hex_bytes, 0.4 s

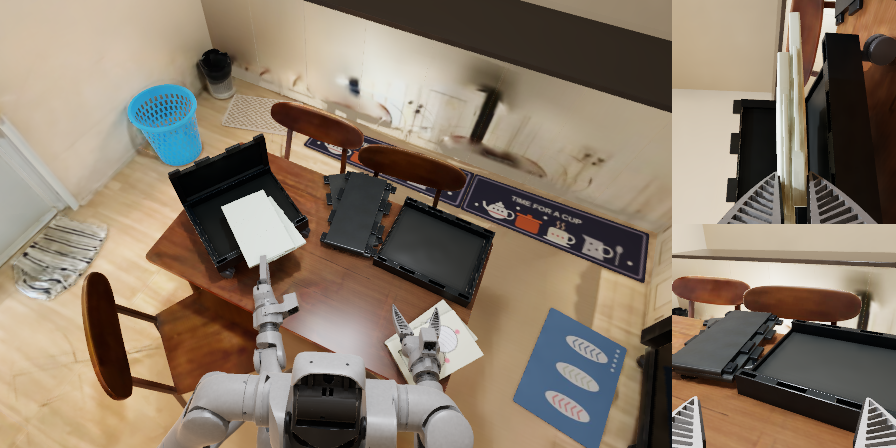R 268 1203 463, 4 38 92, 100 3 -5, 119. L -211 1227 636, -17 12 98, 8 99 -11, 19. Camera 1416, 2 84 54, 100 -2 0

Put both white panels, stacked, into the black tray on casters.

80080080080080080002F6E98189F77B07EE7EEFFF
